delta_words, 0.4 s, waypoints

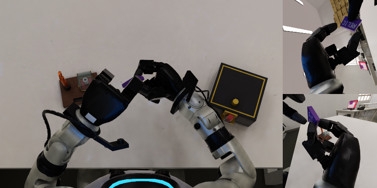R -22 710 284, -89 -34 -32, -33 -3 95, 7, tips 7 79 127, 5 94 124, -40 44 61. L -38 676 263, 36 64 68, -73 64 -23, 52, tips -6 -54 133, -6 -114 135, -41 -42 56. Camera 874, -1 94 34, 100 1 0

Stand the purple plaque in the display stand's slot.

R right 0 tipaway 0 close 7t500500500i500500500 L right 7 down 11 away 14 tipright 1 open 7t500499500i500500500
